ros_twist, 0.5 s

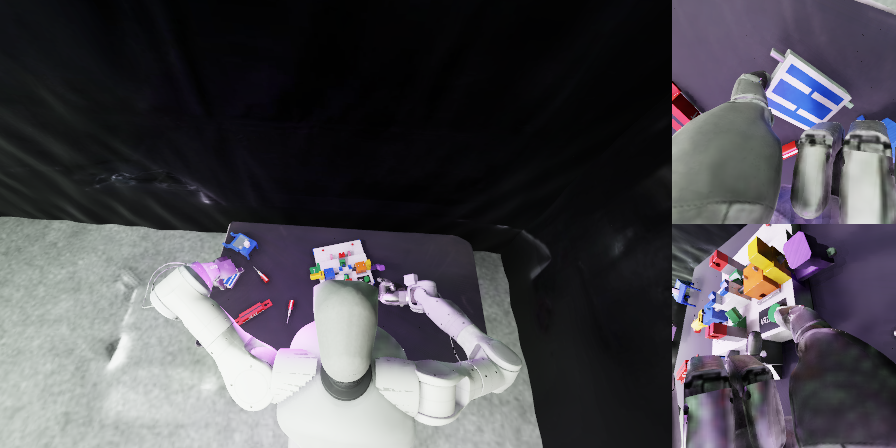R 419 -121 96, 75 58 -30, 59 -80 -6, 25, tips -39 -78 198, -35 -108 196, -18 -75 99, 1 -78 91, 19 -87 80. L 391 494 66, 8 24 -97, 89 -46 -4, 71, tips -53 58 200, -54 143 200, -17 75 101, 3 76 93, 21 82 84. Camera -86 36 1324, 53 2 -85, 8 -100 2

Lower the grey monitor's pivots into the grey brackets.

right_twist: {linear: {x: 0.001, y: -0.003, z: 0.003}, angular: {x: -0.13, y: -0.08, z: 0.09}}
right_gripper: {position: 0.027}
right_thumb: {thumb_x: 0.000, thumb_y: 0.000, thumb_z: 0.000}
right_index: {index_x: 0.000, index_y: 0.000, index_z: 0.000}
right_middle: {middle_x: 0.000, middle_y: 0.000, middle_z: 0.000}
right_ring: {ring_x: 0.000, ring_y: 0.000, ring_z: 0.000}
right_little: {little_x: 0.000, little_y: 0.000, little_z: 0.000}
left_twist: {linear: {x: -0.026, y: -0.048, z: 0.012}, angular: {x: 0.00, y: 0.01, z: -0.07}}
left_gripper: {position: 0.063}
left_thumb: {thumb_x: 0.000, thumb_y: 0.000, thumb_z: 0.000}
left_index: {index_x: 0.000, index_y: 0.000, index_z: 0.000}
left_middle: {middle_x: 0.000, middle_y: 0.000, middle_z: 0.000}
left_ring: {ring_x: 0.000, ring_y: 0.000, ring_z: 0.000}
left_little: {little_x: 0.000, little_y: 0.000, little_z: 0.000}
